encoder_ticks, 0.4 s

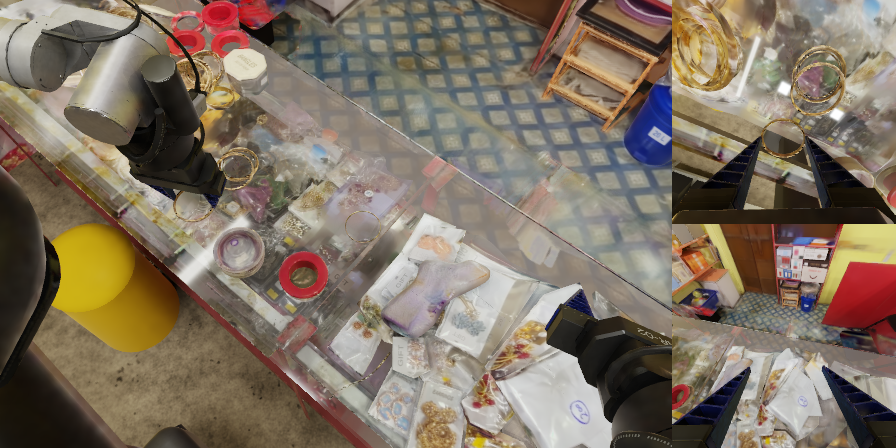R joints -17 -46 -27 -131 -59 91 -81, 437 -317 234, 77 22 -60, 25 -97 -3, 103. L joints -48 68 -51 -122 66 86 -2, 309 233 18, 10 5 -99, 47 -88 0, 65. Camera 151 -191 697, 35 30 -89, 65 -76 0
1850,1522,1737,555,1372,3080,1127,103,1504,2823,1466,662,2794,3028,2030,65

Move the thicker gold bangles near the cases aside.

1850,1522,1737,555,1372,3080,1127,103,1506,2821,1465,664,2790,3025,2032,56
